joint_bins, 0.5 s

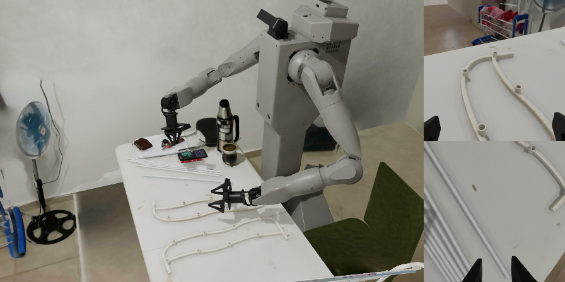R joints -40 -36 50 93 23 -5 85, 576 -102 257, -2 32 -95, 83 54 16, 23. L joints -13 44 -28 -95 34 -15 2, 494 212 116, 85 -49 -18, -49 -87 2, 89. Camera 1002 1540 1421, -29 -77 -56, -93 36 0

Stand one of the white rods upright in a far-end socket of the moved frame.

115 128 143 121 118 130 124 68 127 129 129 132 128 117 134 254
